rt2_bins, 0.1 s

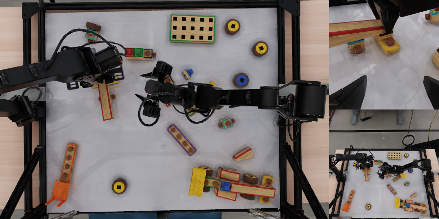R 84 68 62, 26 80 -53, 96 -29 3, 61. L 111 206 45, 0 0 -100, -18 98 0, 31. Camera 0 -11 858, 0 0 -100, -1 -100 0

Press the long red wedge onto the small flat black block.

0 128 128 128 128 128 128 57 128 128 128 128 128 128 255
